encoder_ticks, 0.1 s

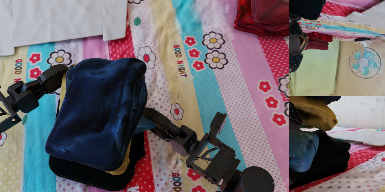R joints 7 -21 14 -100 -103 29 -4, 445 -28 82, 68 70 -21, -15 -15 -98, 38. L joints -36 28 1 -44 82 71 -29, 582 202 144, 59 -80 -8, 4 -6 100, 0. Camera 155 2 819, 44 -4 -90, -8 -100 0
2127,1813,2208,905,877,2375,2004,38,1633,2363,2054,1543,2982,2853,1722,0

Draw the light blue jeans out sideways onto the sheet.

2127,1813,2208,905,877,2375,2004,0,1633,2363,2054,1543,2982,2853,1722,0
